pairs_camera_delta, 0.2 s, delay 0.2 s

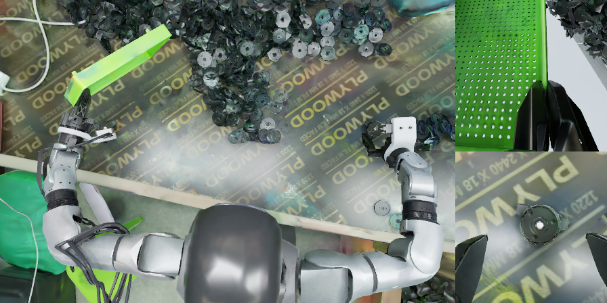R 404 -45 787, 2 -53 85, 100 -2 -4, 80. L -334 -139 704, 20 -96 20, -61 4 79, 3. Camera 851, -5 -10 -99

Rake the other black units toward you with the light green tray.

R: rotation rx=+0.1 ry=-0.1 rz=-0.1 grip=+1 | L: position x=+128 y=-18 z=+22 rotation rx=-9.7 ry=+23.6 rz=+10.9 grip=-3
